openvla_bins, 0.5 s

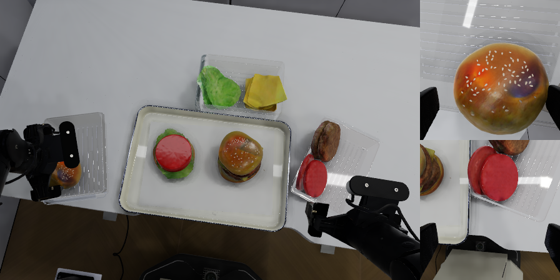R 228 129 580, -9 -11 99, 98 16 10, 99. L -336 53 706, -7 17 98, 21 97 -15, 99. Camera 755, 0 -31 -95

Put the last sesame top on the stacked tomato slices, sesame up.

128 128 128 128 128 128 255 133 130 130 101 95 139 255
